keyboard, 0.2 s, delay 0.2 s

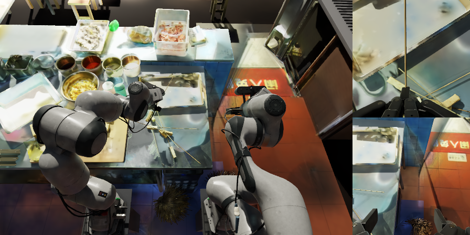R 321 858 536, 0 88 48, 100 -3 4, 89. L -105 1092 692, 16 94 29, 88 0 -48, 2. Camera 1255, 2 86 50, 100 -3 0

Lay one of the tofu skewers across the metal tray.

L> a6 f1 w29 k1 q5 j1 x1
